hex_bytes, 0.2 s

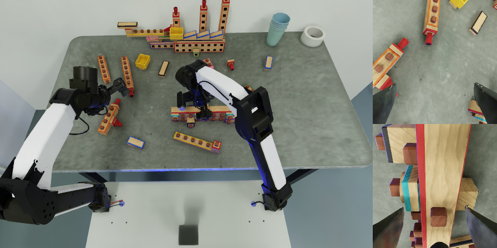R 72 769 480, 25 97 0, -3 0 100, 66. L -267 638 460, 11 79 60, 86 -38 34, 86. Camera 823, -1 88 48, 100 1 0

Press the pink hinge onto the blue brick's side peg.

7AC87263C7C4867889694800800800800800800061
